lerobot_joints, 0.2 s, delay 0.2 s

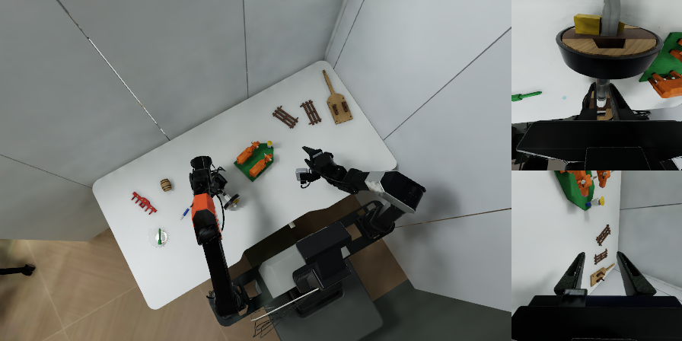R joints 30 94 -34 -24 -17 -69, 347 -187 164, 76 12 -64, 65 -7 76, 52. L joints -16 141 -114 61 -13 -33, 396 166 55, -10 -22 -97, 30 -94 18, 20. Camera 119 148 1462, 20 -10 -98, -46 -89 0
{"right_j1.pos": 29.7, "right_j2.pos": 94.4, "right_j3.pos": -33.5, "right_j4.pos": -24.0, "right_j5.pos": -17.3, "right_j6.pos": -69.1, "right_grip.pos": 55, "left_j1.pos": -16.3, "left_j2.pos": 140.6, "left_j3.pos": -114.4, "left_j4.pos": 61.1, "left_j5.pos": -12.7, "left_j6.pos": -32.9, "left_grip.pos": 21}

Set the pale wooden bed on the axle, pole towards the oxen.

{"right_j1.pos": 19.0, "right_j2.pos": 98.0, "right_j3.pos": -30.2, "right_j4.pos": -30.9, "right_j5.pos": -12.8, "right_j6.pos": -58.5, "right_grip.pos": 65, "left_j1.pos": -16.0, "left_j2.pos": 141.4, "left_j3.pos": -112.7, "left_j4.pos": 59.7, "left_j5.pos": -12.3, "left_j6.pos": -32.6, "left_grip.pos": 0}
